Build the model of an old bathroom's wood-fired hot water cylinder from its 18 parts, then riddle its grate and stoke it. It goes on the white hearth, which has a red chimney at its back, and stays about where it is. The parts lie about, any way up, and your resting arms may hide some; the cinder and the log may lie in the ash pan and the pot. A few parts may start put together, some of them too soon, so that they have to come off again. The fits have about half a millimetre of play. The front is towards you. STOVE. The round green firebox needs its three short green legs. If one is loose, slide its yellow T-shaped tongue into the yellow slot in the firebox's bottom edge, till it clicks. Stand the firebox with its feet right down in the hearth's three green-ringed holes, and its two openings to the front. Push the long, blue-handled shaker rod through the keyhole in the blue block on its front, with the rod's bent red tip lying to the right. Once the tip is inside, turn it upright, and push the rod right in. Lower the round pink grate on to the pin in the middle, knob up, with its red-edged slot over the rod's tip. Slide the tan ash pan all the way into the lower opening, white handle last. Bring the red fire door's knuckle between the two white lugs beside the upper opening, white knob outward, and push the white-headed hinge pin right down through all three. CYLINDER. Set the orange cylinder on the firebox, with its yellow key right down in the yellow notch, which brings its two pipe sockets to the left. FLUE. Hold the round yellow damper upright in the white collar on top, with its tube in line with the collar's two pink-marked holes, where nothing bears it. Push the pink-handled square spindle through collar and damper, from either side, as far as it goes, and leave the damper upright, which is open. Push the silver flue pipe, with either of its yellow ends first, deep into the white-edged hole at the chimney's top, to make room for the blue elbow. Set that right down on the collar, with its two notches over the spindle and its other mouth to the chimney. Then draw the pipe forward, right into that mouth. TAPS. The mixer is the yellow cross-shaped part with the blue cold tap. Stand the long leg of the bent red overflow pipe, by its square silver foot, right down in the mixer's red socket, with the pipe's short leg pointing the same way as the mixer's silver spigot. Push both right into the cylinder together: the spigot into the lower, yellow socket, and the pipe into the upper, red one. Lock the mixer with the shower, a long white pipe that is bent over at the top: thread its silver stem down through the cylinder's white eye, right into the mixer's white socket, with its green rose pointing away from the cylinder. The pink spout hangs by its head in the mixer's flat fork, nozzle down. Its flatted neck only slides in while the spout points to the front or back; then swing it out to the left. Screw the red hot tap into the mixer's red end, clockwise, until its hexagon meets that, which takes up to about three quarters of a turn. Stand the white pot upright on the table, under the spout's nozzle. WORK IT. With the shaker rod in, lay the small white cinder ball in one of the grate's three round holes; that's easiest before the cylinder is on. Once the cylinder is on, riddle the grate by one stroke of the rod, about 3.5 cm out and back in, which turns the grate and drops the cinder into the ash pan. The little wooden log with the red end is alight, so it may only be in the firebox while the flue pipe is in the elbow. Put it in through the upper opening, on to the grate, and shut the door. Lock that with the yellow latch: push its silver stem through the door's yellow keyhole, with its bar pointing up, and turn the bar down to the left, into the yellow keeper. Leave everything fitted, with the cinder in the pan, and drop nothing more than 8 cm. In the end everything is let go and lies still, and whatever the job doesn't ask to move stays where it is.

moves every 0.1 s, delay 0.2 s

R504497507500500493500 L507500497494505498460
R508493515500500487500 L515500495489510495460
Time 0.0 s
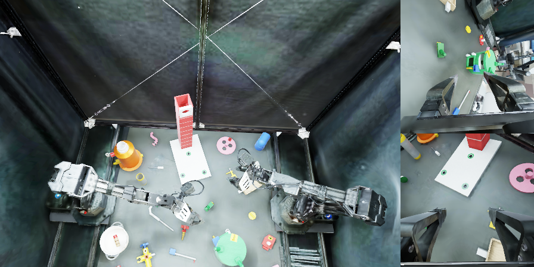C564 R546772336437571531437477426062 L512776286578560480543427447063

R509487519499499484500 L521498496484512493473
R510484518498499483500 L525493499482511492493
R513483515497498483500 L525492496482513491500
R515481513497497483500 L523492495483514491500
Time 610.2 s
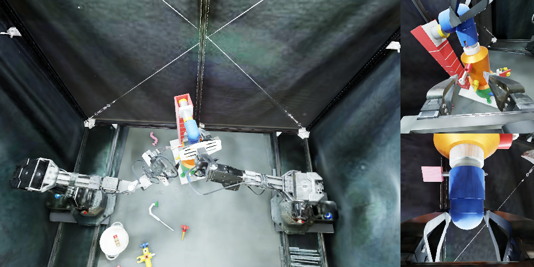C564 R499711359473546585595500530045 L486735345569522569564527428062

R501504501
R500505501
R500505501500500500500
R500506500
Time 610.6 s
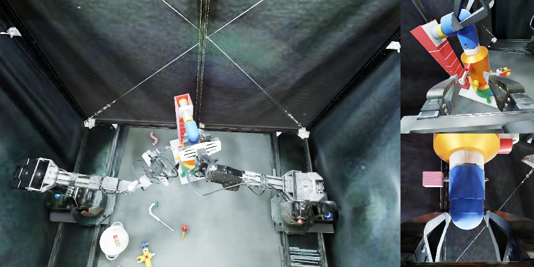C564 R499713359473546585595500530045 L486735345569522569564527428062

R501503500
R501501500
hold
hold
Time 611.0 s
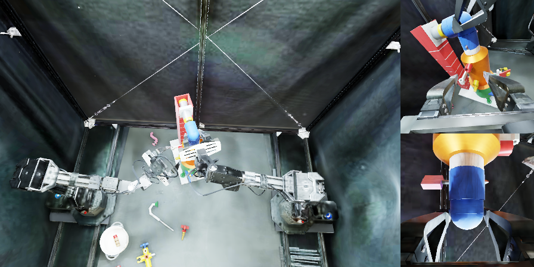C564 R499713359473545585595501530045 L486735345569522569564527428062

R500502499
hold
R500502499
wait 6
L497486480493498497491
L495473461487495494491
L494464448482494491495
L492467449481494491500
L489473460479492491500
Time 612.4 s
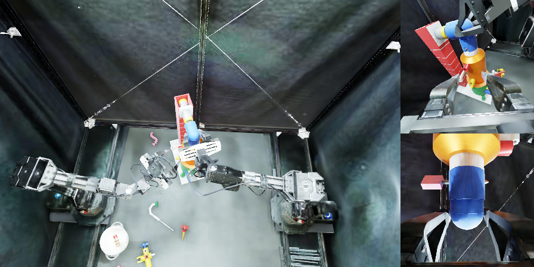C564 R499713359473545585595501530045 L485730338566526570568518429054

L489477468479492490500
L489481477479492490500
L490484484480493490500
L491487493480493491500
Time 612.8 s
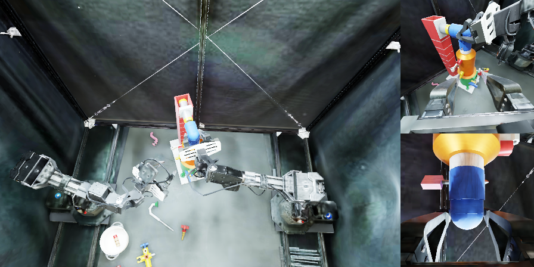C564 R499713359473545585595501530045 L481721325562537569576494435053

L491490499480492491500
L492492507480492490500
L493493514481492490500
L496494520481492490500
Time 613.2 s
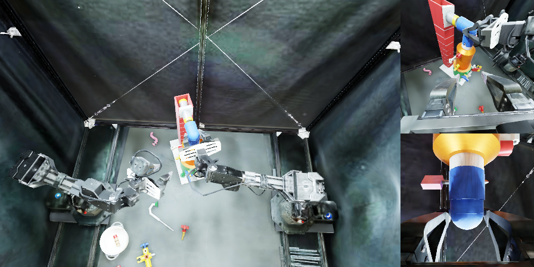C564 R499713359473545585595501530045 L478717323560548564580472446053

L498494524481492491500
L500495529481492491500
L502494533481493490500
L506493536481493490500
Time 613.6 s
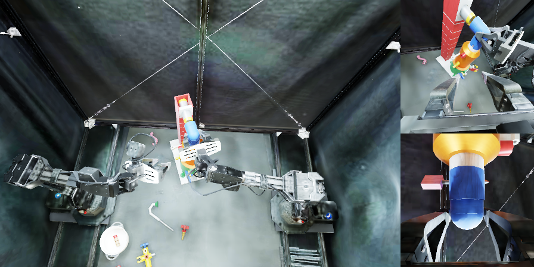C564 R499713359473545585595501530045 L476716330559557558581453464053

L508493539482493490500
L508495527488495493500
L510494526488496494500
L513491528487496493500
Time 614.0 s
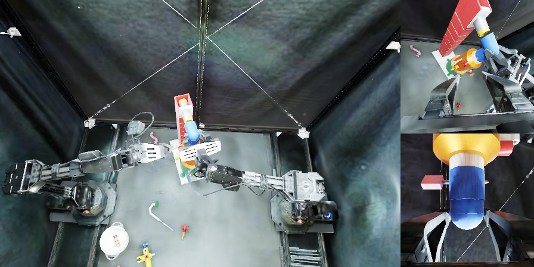C564 R499713359473545585595501530045 L477715344559563550578440484053

L511491531488495494500
L512490533488495494500
L515487532488496493500
L514487534488495493500
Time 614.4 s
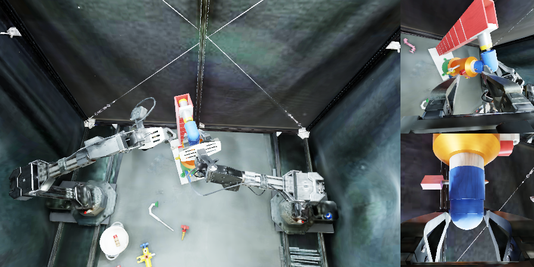C564 R499713359473545585595501530045 L481713354560567544575434498053

L509490522493497495500
L510491516494498496500
L511489515495499496500
L510488517495499497500
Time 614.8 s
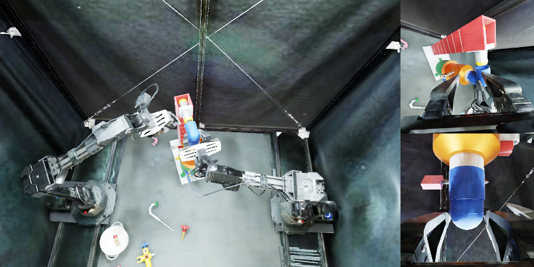C564 R499713359473545585595501530045 L485710364561569539571431511053

L507489515496499497500
L507490511497499497500
L505490509498499497500
L504492507498499497500
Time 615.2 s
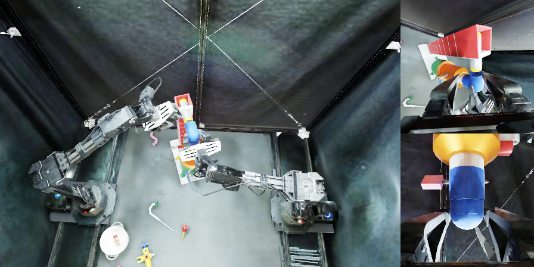C564 R499713359473545585595501530045 L488708369562570535569430517053

L504492507498499497500
L504492508498499497500
L503493506
L502494503
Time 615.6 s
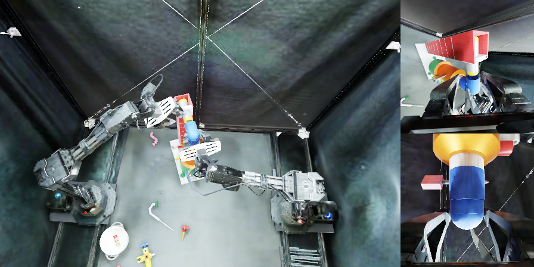C564 R499713359473545585595501530045 L490707371563570534568430520053

L500494500
L500495499
L500495499
L500495499
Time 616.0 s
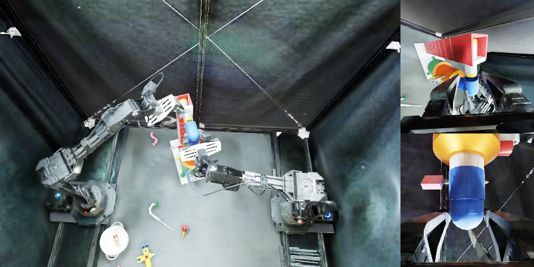C564 R499713359473545585595501530045 L491707373563570533568430521053

L500494499
L500495499
L500495499
L500495499
L500495499
L500495499
L500495499
L500495499
L500495499
L500495499
L500494499
L507502503
L512508505500500499500
L515510506
L512510504
L511507503
L509506501
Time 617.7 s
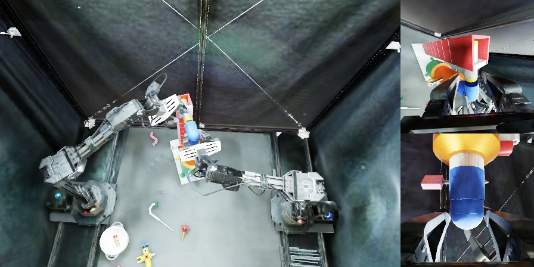C564 R499713359473545585595501530045 L494710375563570533567429522053

L508508500
L507506500
L507508499
L506505498
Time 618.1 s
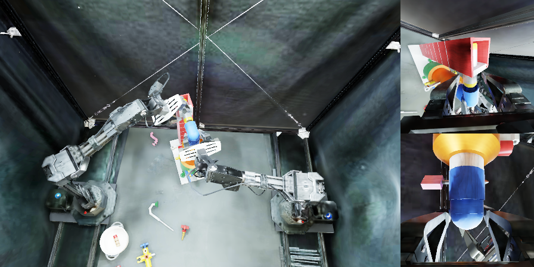C564 R499713359473545585595501530045 L496711377563569534567429522053

L503502497
L502499496
L502497496
L502497497
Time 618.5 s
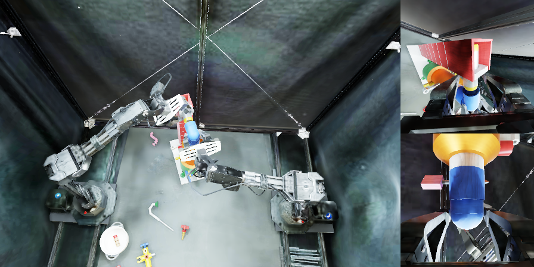C564 R499713359473545585595501530045 L497713377563570534567429522053

L502496497
L502496497
L502496497
L502496497
L502496497
L502497497
L502496497
L502496498
L502496497
L502496497
L502496497
L502495497
L502496497
L502495496
L502496496
L502495496
L503495494
L503496496501500498495
L503495496501501498495
L503496496501501498494
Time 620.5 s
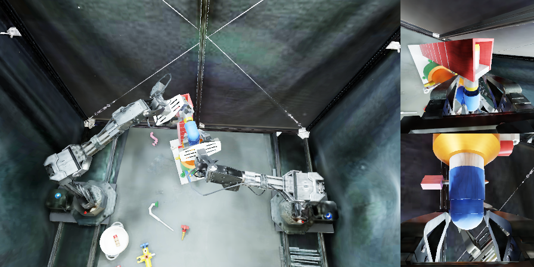C564 R499713359473545585595501530045 L497713377563570534567429522052

L501496496501501499494
L502497496500501499494
L501496495500501499494
L501497495500501499494
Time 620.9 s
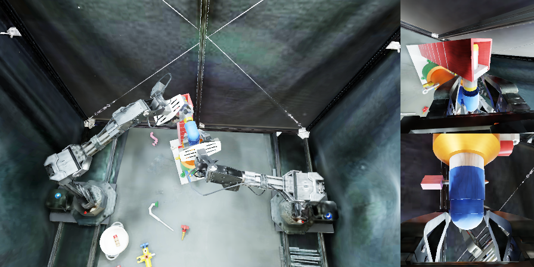C564 R499713359473545585595501530045 L498713377563570534567429522044

L502497496500501499494
L501496496500501499494
L502496496501501499494
L502495496501501499495
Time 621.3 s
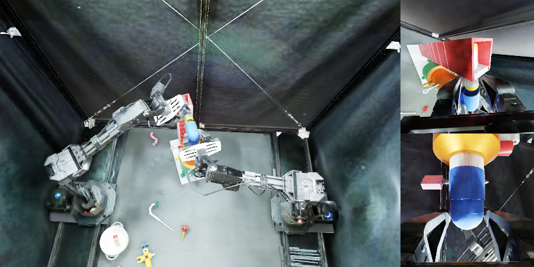C564 R499713359473545585595501530045 L498713377563570534567429523037

L502496496501501499495
L502496496500501499507
L502497497
L502496497
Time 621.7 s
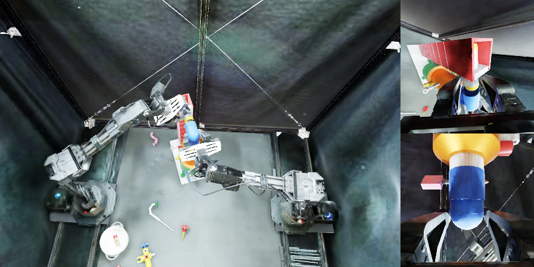C564 R499713359473545585595501530045 L498713377563570534567429522036

L502498495
L501499495
L502499493
L502498490
L503499488
L504498486
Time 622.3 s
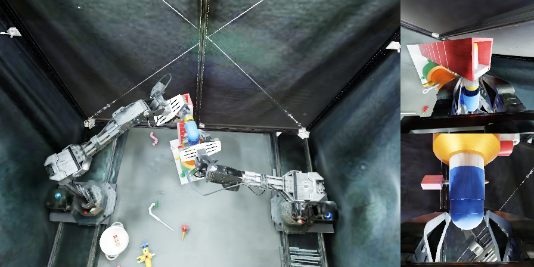C564 R499713359473545585595501530045 L498713377563570534567429523036

L504498485
L504497484
L504497483
L504498484
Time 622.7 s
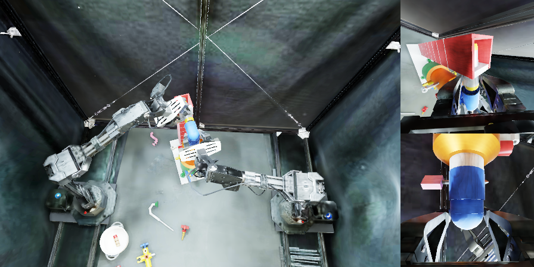C564 R499713359473545585595501530045 L498713376563570535566429523036

L503497485
L504496484
L504496485
L504496487500503499500
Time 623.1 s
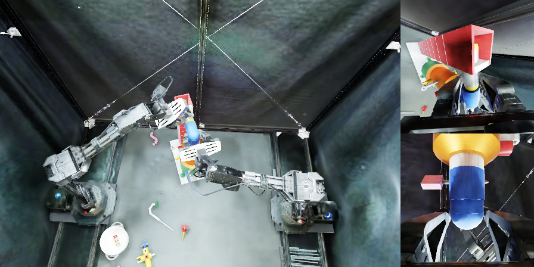C564 R499713359473545585595501530045 L499713374562570535567429523036

L504496486500503499500
L503496486500503499500
L504496487500503499500
L504496486500503498500
L503496486500503499500
L503495487
L504496487
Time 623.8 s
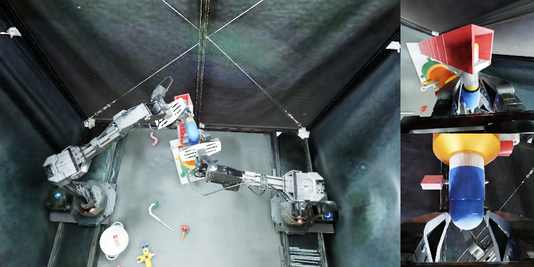C564 R499713359473545585595501530045 L499713374562570536567429523036

L504496486500503499500
L503496487
L503496487500503499500
L504496487500503499500
L504496487500503499500
L503496487
L503496486500503499500
L504496487500503499500
L504496487500503498500
L503495487500503498500
L504496486500503499500
L504496486500503499500
L504496486499503499500
L504496487
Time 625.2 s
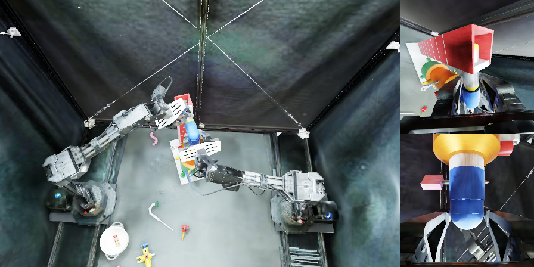C564 R499713359473545585595501530045 L499713374562570536566429523036

L502496492500502499500
L500496497
L500497497
L500498495
L501498493
L501499492
L501498492
